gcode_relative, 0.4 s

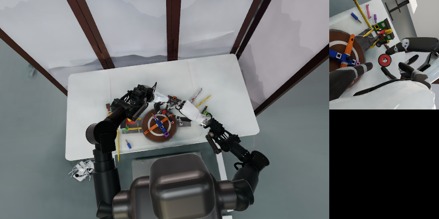R 402 -34 240, 7 90 -43, 45 36 82, 41, tips -32 126 186, -37 181 193, -34 130 137, -57 133 135, -75 133 133. L 424 8 216, -60 -18 -78, 61 -74 -30, 28, tips 48 127 182, 54 171 190, 48 129 136, 70 130 131, 89 132 128. Camera 40 19 1244, 36 -2 -93, -8 -100 -2

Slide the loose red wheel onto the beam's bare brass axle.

T1 G91 G1 X2.6 Y-22.4 Z7.8 A-0.3 B0.5 C-0.6 S46.0
T2 G91 G1 X6.8 Y5.8 Z-6.8 A1.8 B-3.4 C-2.0 S0.0
